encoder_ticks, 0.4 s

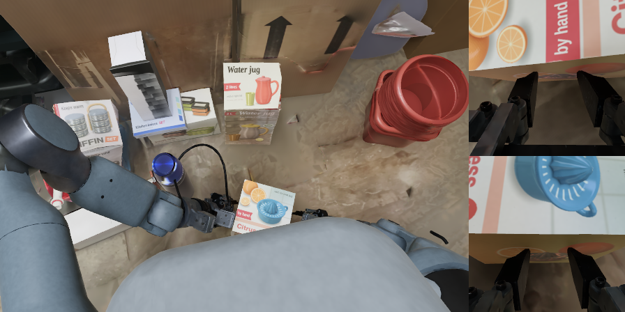R joints -101 38 7 103 -2 -1 -15, 184 -179 87, 37 52 -77, 89 -43 14, 36. L joints 166 75 -53 -96 -37 -1 -19, 249 -30 87, 3 -59 -80, -84 42 -34, 36. Camera 95 7 1180, 27 -6 -96, -21 -98 0
898,2485,2130,3224,2025,2035,1872,36,3941,2907,1441,953,1628,2039,1829,36

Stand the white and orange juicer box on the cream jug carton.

880,2472,2143,3257,2036,2029,1877,36,3920,2903,1438,925,1626,2040,1830,36
